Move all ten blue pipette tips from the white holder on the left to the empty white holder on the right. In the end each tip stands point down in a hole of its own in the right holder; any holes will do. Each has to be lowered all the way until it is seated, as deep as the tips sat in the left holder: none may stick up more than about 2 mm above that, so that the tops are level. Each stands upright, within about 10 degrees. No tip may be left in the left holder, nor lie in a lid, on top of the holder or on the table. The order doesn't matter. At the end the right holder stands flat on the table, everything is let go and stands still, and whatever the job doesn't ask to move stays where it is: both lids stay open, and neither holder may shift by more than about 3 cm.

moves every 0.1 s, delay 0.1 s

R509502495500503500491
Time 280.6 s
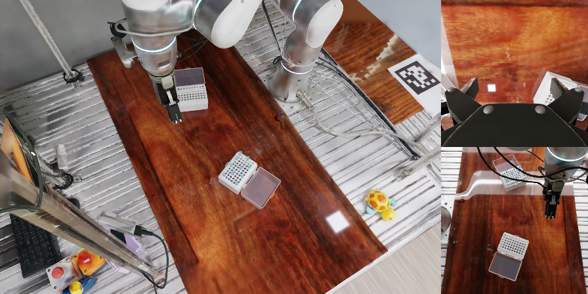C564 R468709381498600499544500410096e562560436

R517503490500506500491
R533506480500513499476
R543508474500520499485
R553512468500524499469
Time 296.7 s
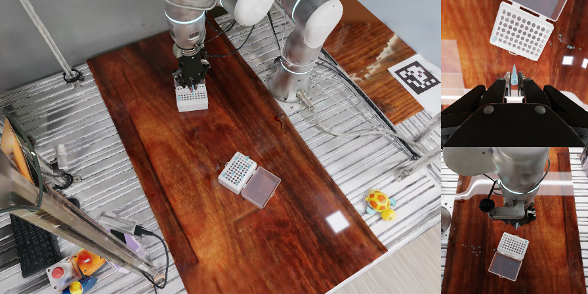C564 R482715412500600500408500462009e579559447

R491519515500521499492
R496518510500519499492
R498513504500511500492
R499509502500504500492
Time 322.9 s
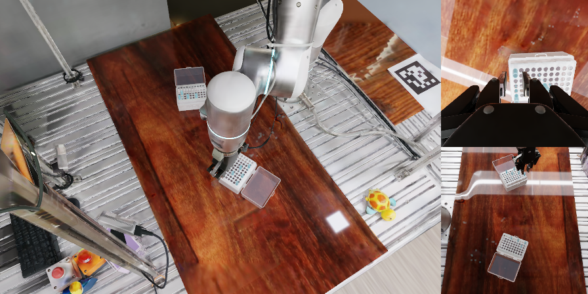C564 R510731337500600500437499423023e549565423

R502514504
R502513503
R501511502
R501507502
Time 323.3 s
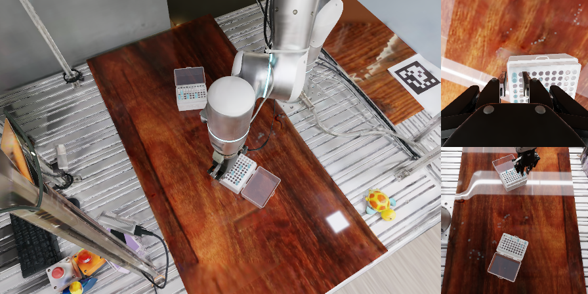C564 R511736338500600500437500423023e547566421

R501505502
R501502500500499500478
R501500500500499500478
R501499500500500500478
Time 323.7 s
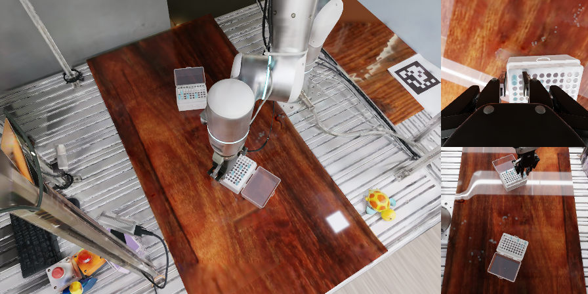C564 R511737338500600500437500422009e546566420

R501500501500500500492
R501500501500500500492
R501500501500500500492
R500497499
R500495498
R499491497499500500492
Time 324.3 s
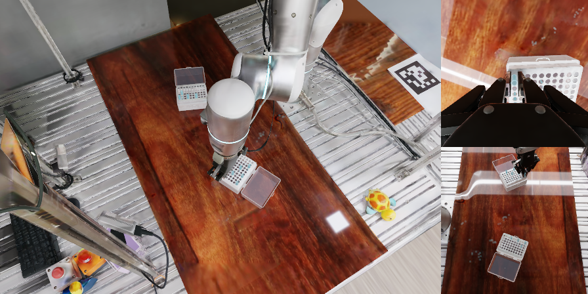C564 R511736338500600500437500422009e546566421

R499488497
R498483498
R499480497
R498475495
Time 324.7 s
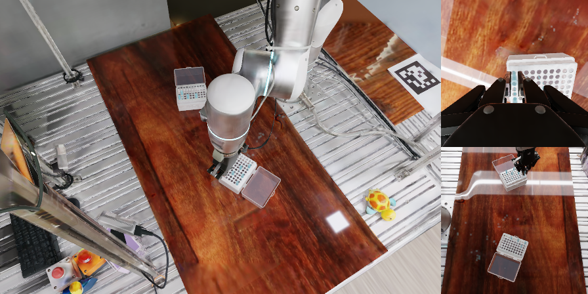C564 R511731338500600500437500422009e549564424

R498473495498500501492
R497470495
R498469498
R493471511500502501492
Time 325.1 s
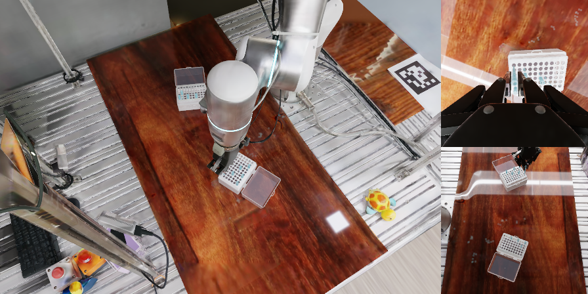C564 R511721338500600499437499422009e556562430

R489472524500504501492
R483483544500508500492
R478493557500511500492
R477500567501514500492
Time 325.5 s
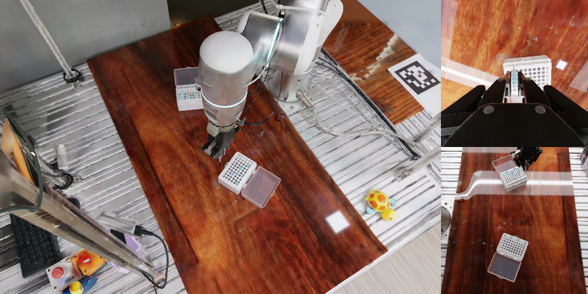C564 R505713352500600499430499428009e566560438

R477502568501516500492
R477502567501516500492
R477501567501517500492
R478501566501518500492
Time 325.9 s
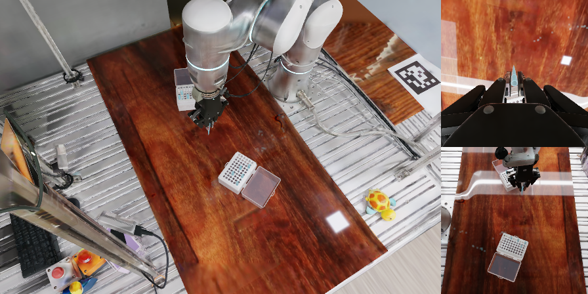C564 R496713377499600500416499445009e576559444

R478501566500519500492
R479502566500518499492
R479502567500518499492
R480504565500517499492
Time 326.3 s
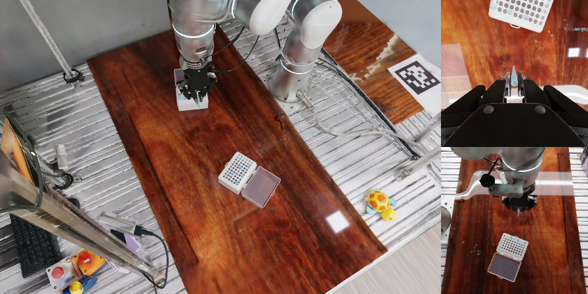C564 R488714403500600500406500467009e581559446

R482507563501515499492
R488517546501513499492
R493526530500512499492
R499524515500507499492
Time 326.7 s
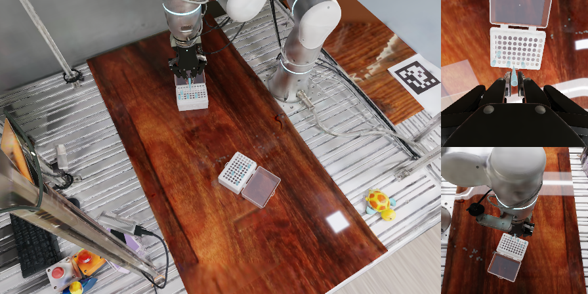C564 R481719420499600500401499485009e579559446

R500517508
R500508502
R501503502
hold
